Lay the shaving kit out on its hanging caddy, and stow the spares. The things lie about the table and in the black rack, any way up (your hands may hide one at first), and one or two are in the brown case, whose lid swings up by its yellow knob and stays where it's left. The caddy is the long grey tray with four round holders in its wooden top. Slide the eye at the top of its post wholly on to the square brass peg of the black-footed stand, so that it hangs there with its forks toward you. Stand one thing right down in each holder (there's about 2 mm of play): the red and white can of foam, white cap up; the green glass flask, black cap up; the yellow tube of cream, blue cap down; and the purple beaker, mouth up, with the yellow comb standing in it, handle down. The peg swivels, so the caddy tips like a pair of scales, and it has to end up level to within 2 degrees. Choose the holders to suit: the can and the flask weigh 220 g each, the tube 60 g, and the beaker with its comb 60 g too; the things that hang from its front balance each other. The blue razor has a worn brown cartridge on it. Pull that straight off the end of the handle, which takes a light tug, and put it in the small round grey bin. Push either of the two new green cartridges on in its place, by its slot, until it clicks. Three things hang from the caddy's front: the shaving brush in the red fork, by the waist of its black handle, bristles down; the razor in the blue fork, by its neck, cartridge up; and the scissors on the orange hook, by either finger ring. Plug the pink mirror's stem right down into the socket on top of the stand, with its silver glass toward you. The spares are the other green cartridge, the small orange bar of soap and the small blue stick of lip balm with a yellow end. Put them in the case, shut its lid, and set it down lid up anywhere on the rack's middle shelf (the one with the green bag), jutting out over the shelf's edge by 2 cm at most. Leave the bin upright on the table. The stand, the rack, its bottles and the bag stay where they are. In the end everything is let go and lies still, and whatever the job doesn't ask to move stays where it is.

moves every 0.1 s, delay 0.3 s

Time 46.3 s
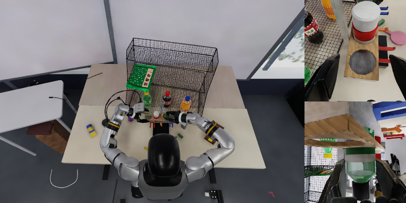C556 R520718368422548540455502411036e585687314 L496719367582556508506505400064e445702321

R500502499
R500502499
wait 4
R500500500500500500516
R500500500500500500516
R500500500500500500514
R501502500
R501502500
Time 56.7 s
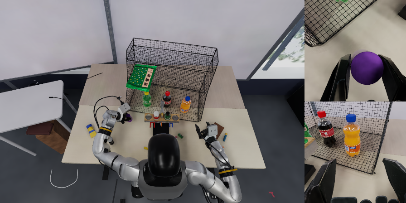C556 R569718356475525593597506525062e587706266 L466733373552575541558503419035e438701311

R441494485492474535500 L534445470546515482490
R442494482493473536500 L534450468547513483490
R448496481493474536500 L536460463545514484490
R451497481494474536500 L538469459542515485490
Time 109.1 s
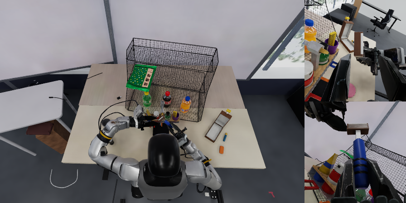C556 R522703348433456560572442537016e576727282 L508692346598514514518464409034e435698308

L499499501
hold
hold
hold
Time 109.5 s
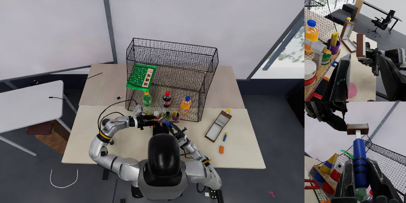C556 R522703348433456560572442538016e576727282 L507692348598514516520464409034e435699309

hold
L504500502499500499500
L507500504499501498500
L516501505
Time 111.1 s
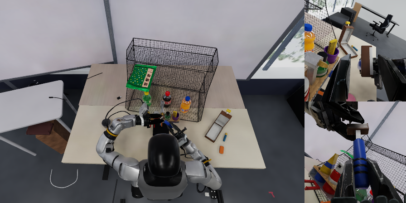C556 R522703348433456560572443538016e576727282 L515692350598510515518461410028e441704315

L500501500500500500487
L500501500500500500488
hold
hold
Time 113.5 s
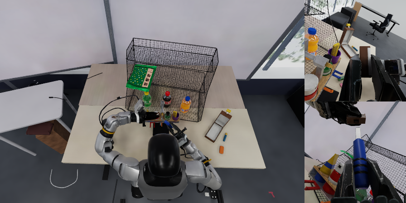C556 R522703348433456560573443538016e576727282 L509687351598511515518462409013e440701316

hold
L494502502500499501490
L488505504500497502490
L469514509501492506490
L454523513501488510490
L439528517503484513490
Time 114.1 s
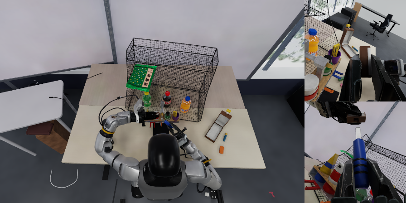C556 R522703348433456560573443538016e576727282 L508687352598512516520463409013e439700313

L434528519504483513490
L432532520503484514490e490498473
L433534521502485514490e494499482
L435540523499486515490
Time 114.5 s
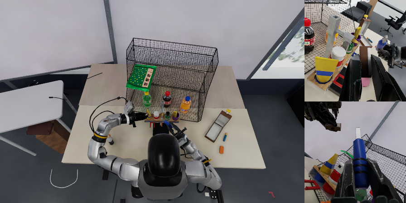C556 R522703348433456560573443538016e576727282 L489697357591525533540466415013e434699305

L435546523496487516490
L436551521494488517490
L434555519493487519490
L433554516494484521490
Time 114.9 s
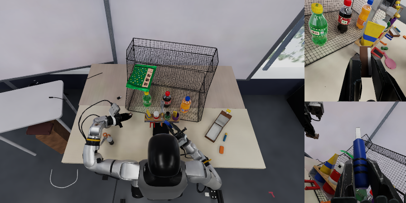C556 R522703348433456560573443538016e576727282 L466710364579539547559474424013e432699299

L431554514494482523490
L435548511496482523490
L439544510496483522490
L456532505497488516490
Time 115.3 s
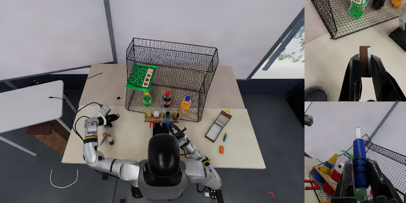C556 R522703348433456560573443538016e576727282 L446725370562555556574482435013e433699302

L470521502497493511490
L486512498498497506490
L494507498498499503490
L499503497
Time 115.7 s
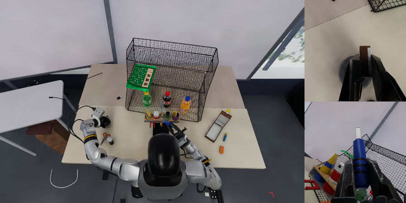C556 R522703348433456560573443538016e576727282 L428738374538568563587498450013e435701306

L499502498
L500502498
L499502498
L499502498
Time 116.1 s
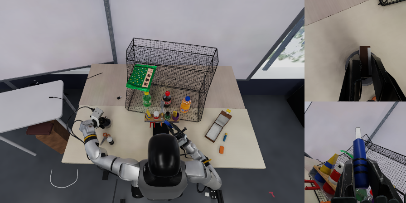C556 R522703348433456560573443538016e576727282 L426739374535569563588500452013e435702307

hold
hold
hold
hold
L500502500
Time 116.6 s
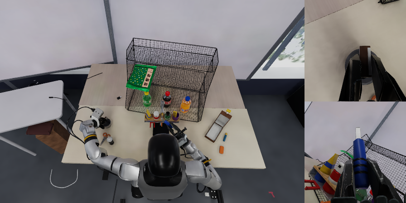C556 R522703348433456560573443538016e576727282 L426740373534570562587500452013e435702307

L500505500501501501490
L499511500
L499517500
L500519500
L500517501
L500513501
L500510501
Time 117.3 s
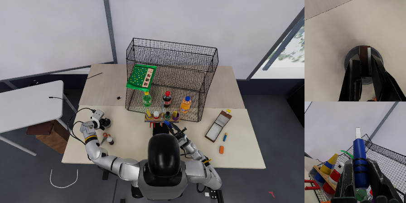C556 R522703348433456560573443538016e576727282 L426745373534570562587501451013e436703307

L501504501
L502502501
L502501501
hold
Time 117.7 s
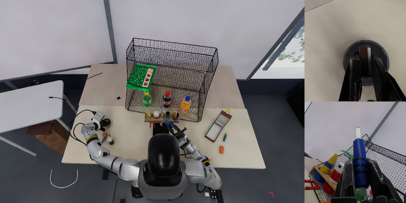C556 R522703348433456560573443538016e576727282 L425748373534570563587502451013e437705309

hold
L502500501
hold
hold
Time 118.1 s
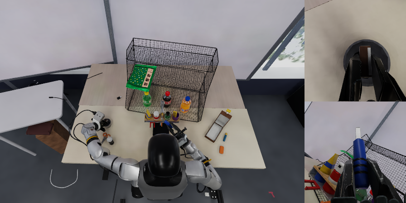C556 R522703348433456560573443538016e576727282 L425748373534570562587502451013e437705309

L501500500500501500514
L501500500500500500512
L500500500500500500510
hold
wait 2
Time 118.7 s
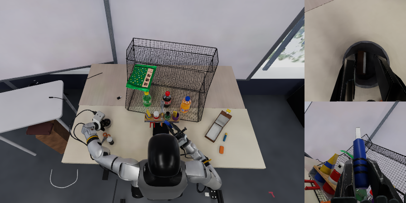C556 R522703348433456560573443538016e576727282 L426748373534570562587501450023e437705309

hold
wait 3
L500497500500500500514
L500494500500500500514
L500484500500500500508
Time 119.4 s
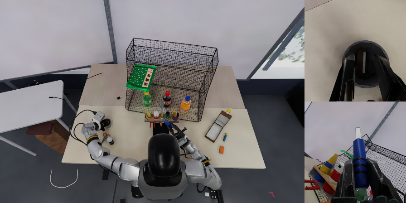C556 R522703348433456560573443538016e576727282 L426748373534570562587501451024e437705309

L500476499
L501469500
L504468500
L510472500502504498500
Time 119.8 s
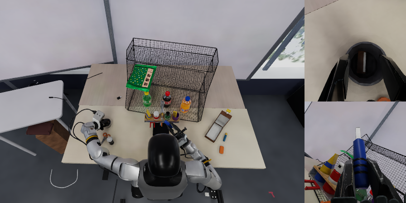C556 R522703348433456560573443538016e576727282 L425744373533571562587503451037e436703308

L516474500503507499500
L531474500506516501500
L542472498508522503500
L557466498511531504500
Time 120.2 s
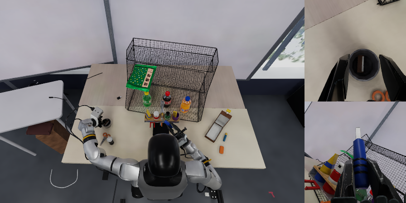C556 R522703348433456560573443538016e576727282 L427734373535570562585504447037e434699305

L566461498513536505500
L570460497514539505500
L570461495514539506500
L565468490512537509500
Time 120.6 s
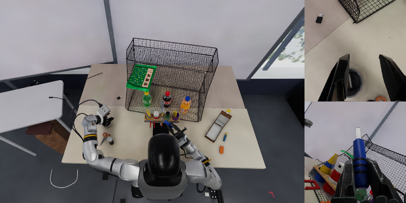C556 R522703348433456560573443538016e576727282 L444724373551567554563514424037e433697304

L562474486511535512500
L553488476508530519500
L546499468507526524500
L539509458506522530500
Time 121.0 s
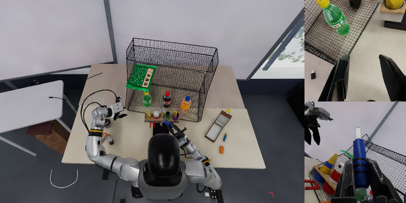C556 R522703348433456560573443538016e576727282 L468711371566565537521532408037e435694308

L537512455507520533500
L535515454508520533500e507478511
L533518456507520533500e516478521
L525526464505524528500
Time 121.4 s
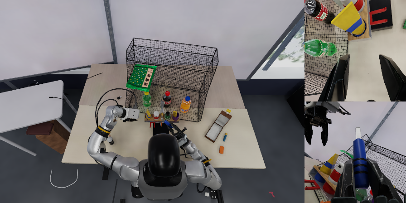C556 R522703348433456560573443538016e576727282 L482711360555580526485539409037e436690311

L518532473502527523500
L511534485501532517500
L511532493501537513500e509503511
L508532497501539512500e509503510
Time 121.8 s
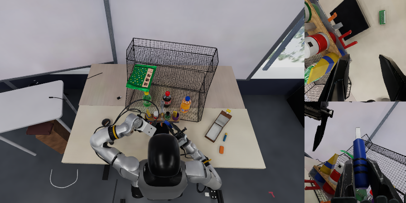C556 R522703348433456560573443538016e576727282 L494718344527594520442533426037e441684318

L509533497500541512500
L509534496499541511500
L508532497500541511500
L507532497500540512500
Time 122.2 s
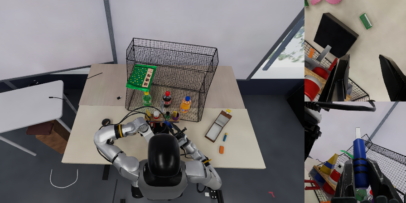C556 R522703348433456560573443538016e576727282 L497729341519598509411521461037e445686322

L508532497500541512500e527503518
L506531497500537511500e528501516
L504529498500534510500
L503522497499523507500
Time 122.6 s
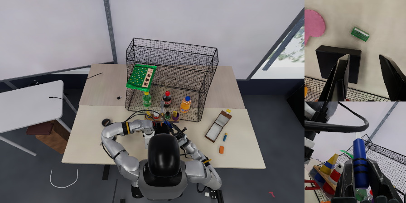C556 R522703348433456560573443538016e576727282 L501740339509600501401509509037e452690328

L503513500500515504500
L502505501500506501500
L503502500e505496502
L503500500e503496501
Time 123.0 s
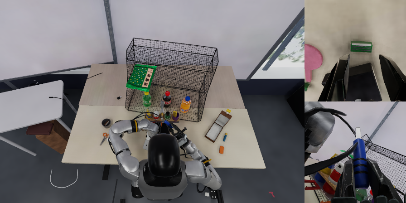C556 R522703348433456560573443538016e576727282 L501748338500600499408500539037e459690332

L503500500
L503500500
L503500501
L503500500
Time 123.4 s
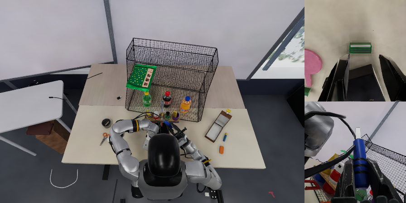C556 R522703348433456560573443538016e576727282 L501748338499600499409500542037e460690332

L502500500
hold
hold
hold
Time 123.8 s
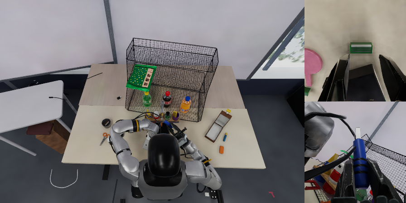C556 R522703348433456560573443538016e576727282 L502748338500600499409500541037e460690332

hold
L500500500500500500528
L501500500500500500528
L502505501500499500517
L503510502
L502518503
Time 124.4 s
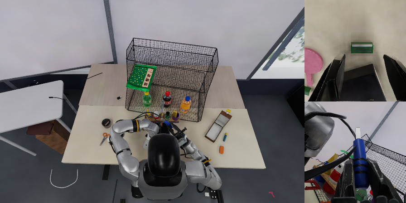C556 R522703348433456560573443538016e576727282 L502748338500600499409500542063e460691333

L501523503
L499520502
L498515502
L498507502
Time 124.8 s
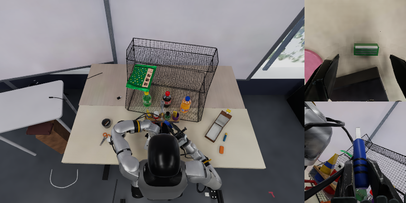C556 R522703348433456560573443538016e576727282 L503753339501600498409502541066e462693333

L498504501
L498501500
L498501499
L498501499
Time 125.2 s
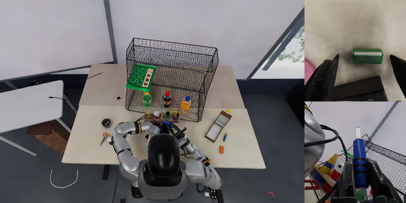C556 R522703348433456560573443538016e576727282 L503757340501600499408501540066e462696333

L498501499
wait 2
L499501499500500501460
L499500500500500501460
L500500500500499500460
L500500500500499500465
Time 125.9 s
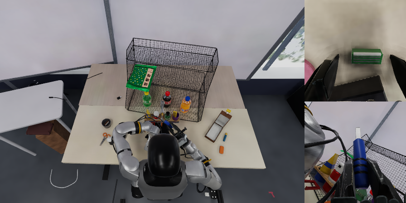C556 R522703348433456560573443538016e576727282 L503757340500600500408500540059e462696333

L500500500500500500466
L500500500500500500466
hold
hold
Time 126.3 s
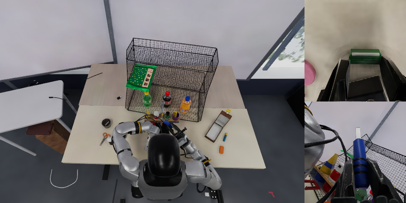C556 R522703348433456560573443538016e576727282 L503757340500600500409500540035e462696333

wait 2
R500500499497498502490 L500497500
R500500498495495503490 L500494500
R499499495488487508490 L500483500
R498497491483480512490 L502473499
R499496489478474516490 L503467499
R500496487476472518490 L503467497498499498490
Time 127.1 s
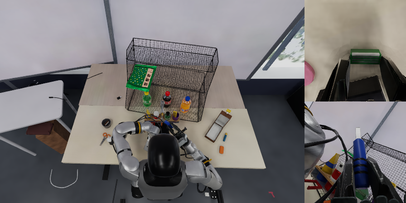C556 R522704347431458559572447546016e578725282 L502755340499600500408499540035e462694333

R502497487475470519490 L502472494492495495490
R503499487474469519490 L501477491487492493490
R503499487474469519490 L499479486480486489490e486487493
R503500487474469518490 L498478484475481486490e482489491
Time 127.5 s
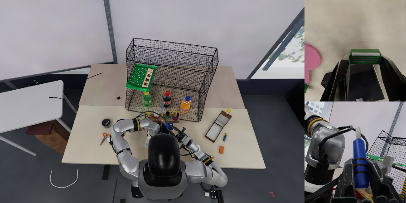C556 R521703343422460548560472575016e582721284 L502746340499600499408500539035e460689333

R502501487475470517490 L497478480470477484490
R501500486475470517490 L498478478468476482490
R501500489479476514490 L498476478467475481490
R500500491483481511490 L499475480468475481490
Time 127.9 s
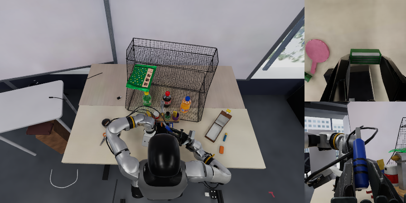C556 R522703338416453528525513596016e585717288 L500739335515595474403520516035e454686329

R500499494490488507490 L499474483471474480490
R500499497495494503490 L498474486474473479490
L498474490477470478490
L499474491480469477490
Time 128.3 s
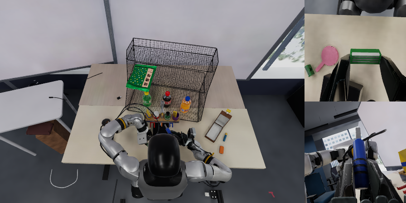C556 R522703335418447520501535594016e586716289 L498733328541578453409536480035e447686324

L498474494481467477490
L497474495482467476490
L498473496483467476490
L497473496483467477490
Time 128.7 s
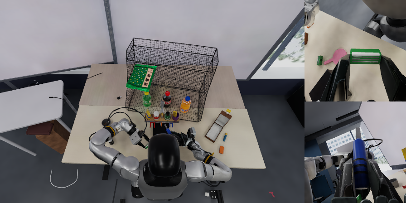C556 R522703334418446520497538592016e586716289 L495725324578548460439544434035e437687311

L502470500480471477490
L507467505478474477490
L520459515473482476490
L528454522468488476490
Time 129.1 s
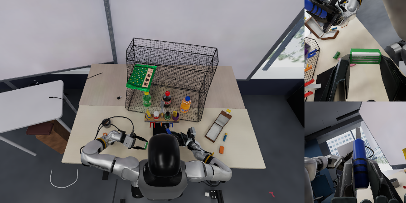C556 R522703334418446519497538593016e586715289 L494719323596524485476539411035e432685301

L536450528464493474490
L538449530462496474490
L536452530464497476490
L533456528467498479490
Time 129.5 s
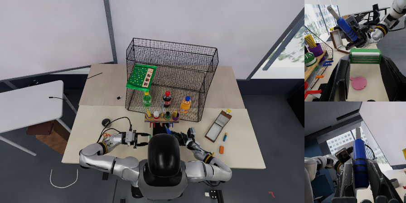C556 R522703334418446519497537593016e586715289 L503702329600491503504507400035e432684301

L522469521477498485490e508510517
L514479514485498490490e505510510
L505488507494498495490
L503491502
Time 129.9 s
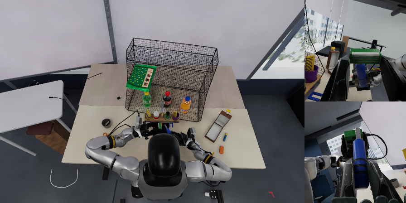C556 R522703334418446519497537593016e586715289 L513689338595470512503472404035e435686309

L501496500
L500497500
L500497500
L500497500
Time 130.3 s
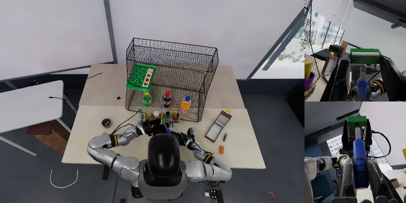C556 R522703334418446519497537593016e586715289 L516686341592466517503463407035e436689311

L500498500
hold
hold
hold
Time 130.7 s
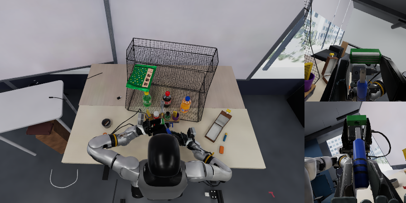C556 R522703334418446519497537593016e586715289 L516685341592465517503464407035e436689311

L501501499
L501502499
L502504498500500498490
L503507498499499497490
L504508497
L503508497
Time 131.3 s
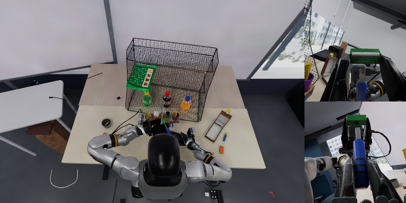C556 R522703334418446519497537593016e586715289 L516685341592464517503462407035e436689312

L503507497
L503507497e501511500
L503507497e501511499
L503505497
